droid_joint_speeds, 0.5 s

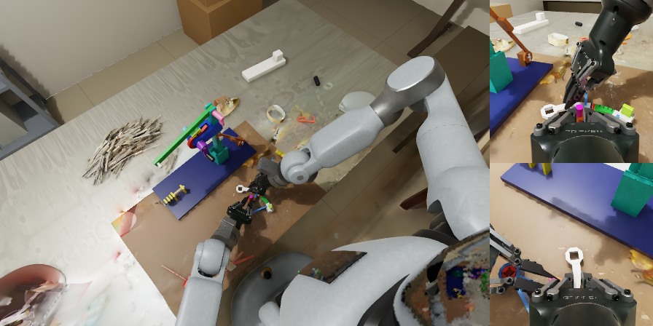R joints 13 50 -98 107 96 -16 27, 414 -73 23, 34 33 -88, 68 -74 -1, 14. L joints 71 -57 9 -104 -15 20 18, 377 -54 42, 43 -75 -50, -87 -50 0, 12. Camera 138 129 960, 36 -24 -90, -55 -83 0

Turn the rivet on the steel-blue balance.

[0.00, 0.00, 0.00, 0.00, 0.00, 0.00, 0.00, 1.00, 0.00, 0.02, -0.02, -0.06, -0.02, 0.05, 0.00, 1.00]
